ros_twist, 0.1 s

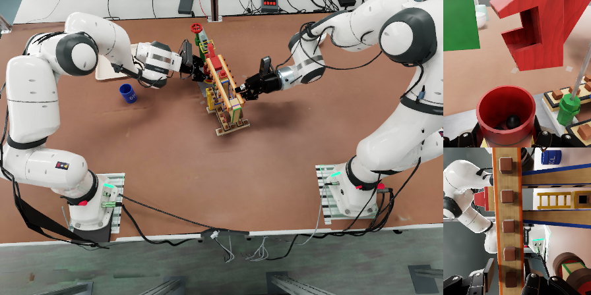R 320 -76 211, -29 96 -1, -3 -2 -100, 41. L 571 34 42, 3 -87 -50, -100 -4 0, 61. Camera -257 11 1030, 39 -1 -92, -5 -100 -1

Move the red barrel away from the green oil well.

right_twist: {linear: {x: 0.000, y: 0.000, z: 0.000}, angular: {x: 0.00, y: 0.00, z: 0.00}}
right_gripper: {position: 0.040}
left_twist: {linear: {x: 0.010, y: 0.000, z: 0.039}, angular: {x: -0.03, y: -0.01, z: 0.03}}
left_gripper: {position: 0.020}
